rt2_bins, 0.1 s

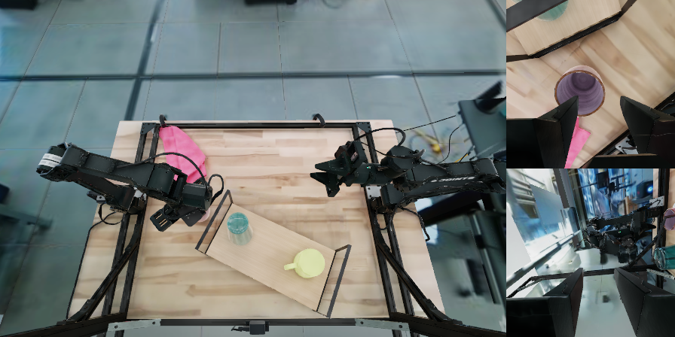R -2 -150 353, -1 99 15, -19 15 -97, 33. L -49 222 165, 0 -3 -100, -67 74 -2, 45. Camera -262 10 937, 42 0 -91, 0 -100 -1

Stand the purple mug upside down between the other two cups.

0 128 128 128 128 128 128 147 129 132 124 127 128 127 115
